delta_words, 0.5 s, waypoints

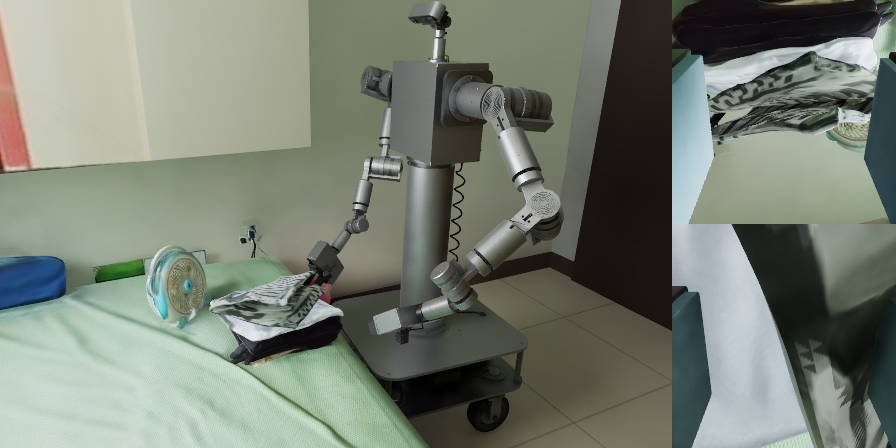R -94 810 1577, -53 55 -64, -40 -83 -38, 41. L 113 673 1088, -57 59 57, -79 -19 -59, 40. Camera 923, 0 34 94, 100 0 0

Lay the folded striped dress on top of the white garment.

R right 12 up 1 away 15 tipaway 0 open 1 L right 0 tipaway 0
